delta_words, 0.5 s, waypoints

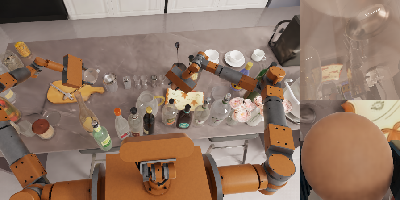R 138 1046 708, -23 93 28, 75 35 -55, 43. L -339 988 727, 58 77 25, -5 -27 96, 68. Camera 1202, 0 86 51, 100 0 0

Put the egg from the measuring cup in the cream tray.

R right 45 down 106 tipnear 11 ccw 1 tipright 7 close 3 L left 21 down 113 near 83 tipnear 13 ccw 7 tipright 17 close 3
